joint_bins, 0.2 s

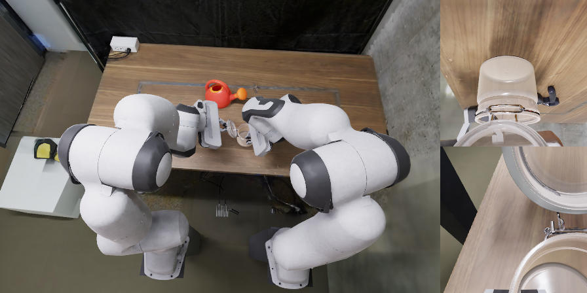R joints 17 9 0 -143 51 139 -82, 409 -69 122, -16 48 -86, 98 20 -7, 6. L joints 11 8 -23 -144 -92 128 14, 440 34 175, 15 -86 -49, 99 15 2, 9. Camera -35 25 1100, 38 2 -92, 6 -100 0

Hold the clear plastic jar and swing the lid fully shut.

128 128 128 128 128 128 128 0 123 125 124 131 124 133 120 29
